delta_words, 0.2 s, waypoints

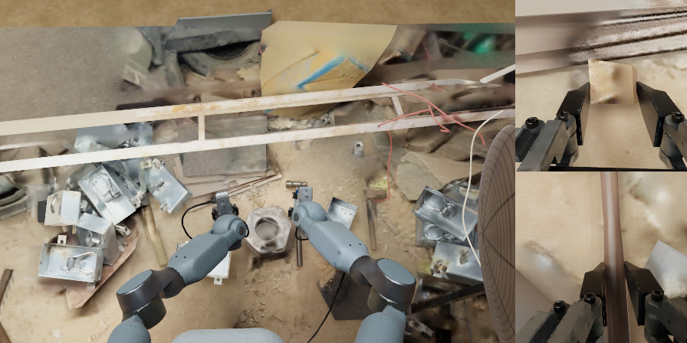R 176 1531 490, 0 94 34, 100 0 0, 18. L -98 1529 510, -12 84 53, 97 -1 23, 38. Camera 1546, 2 92 39, 100 -2 0

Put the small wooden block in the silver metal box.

R up 9 tipaway 0 close 18 L left 1 up 9 near 2 tipaway 0 close 21
